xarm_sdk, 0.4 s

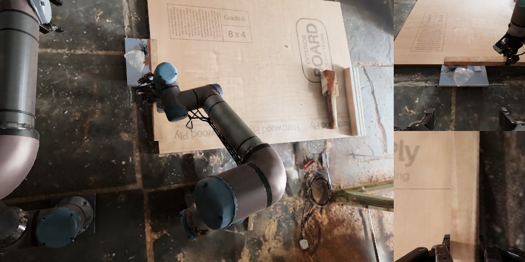R 462 -32 55, -8 -1 -100, -5 100 0, 40. L 672 300 312, 3 -61 -79, -100 -5 0, 88. Camera 181 101 1122, 14 -29 -95, -5 -96 28
right.set_servo_cartesian([462.4, -32.2, 55.4, -179.8, -4.7, -177.0])
right.set_gripper_position(386)
left.set_servo_cartesian([671.9, 299.9, 312.0, 179.8, -37.7, -86.9])
left.set_gripper_position(849)

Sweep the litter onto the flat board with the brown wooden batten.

right.set_servo_cartesian([463.6, -37.4, 58.3, -179.8, -4.5, -176.9])
right.set_gripper_position(0)
left.set_servo_cartesian([672.0, 299.9, 311.9, 179.9, -37.7, -87.0])
left.set_gripper_position(850)
